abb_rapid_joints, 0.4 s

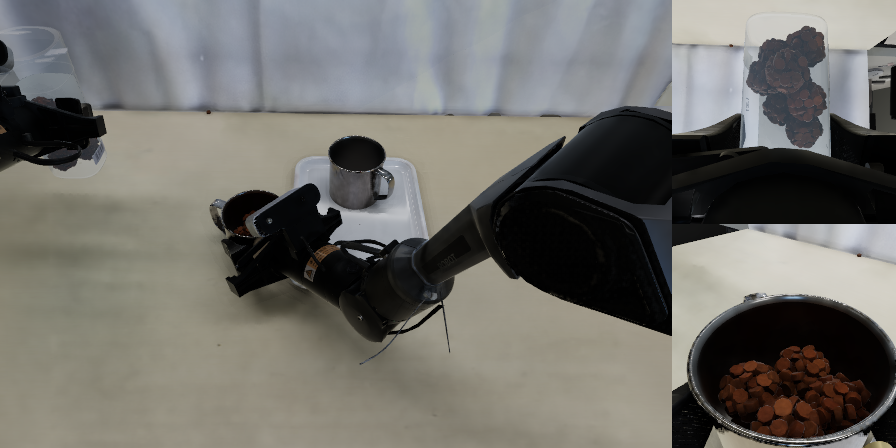R joints 45 136 -64 1 -49 -1, 398 96 43, 67 66 -33, 70 -71 0, 79. L joints 5 101 -44 3 -28 -3, 464 331 172, 92 6 -39, -7 100 -1, 67. Camera 5 3 492, 67 -2 -74, 0 -100 3
T_ROB_R: MoveAbsJ [45.0,136.5,-64.3,1.4,-49.3,-1.0], vmax, fine, tool0;
T_ROB_R: g_MoveTo 79.1;
T_ROB_L: MoveAbsJ [4.7,100.7,-43.7,2.8,-28.5,-3.1], vmax, fine, tool0;
T_ROB_L: g_MoveTo 66.7;

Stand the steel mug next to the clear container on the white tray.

T_ROB_R: MoveAbsJ [45.7,131.1,-64.5,2.5,-43.2,-2.0], vmax, fine, tool0;
T_ROB_R: g_MoveTo 38.8;
T_ROB_L: g_MoveTo 26.8;
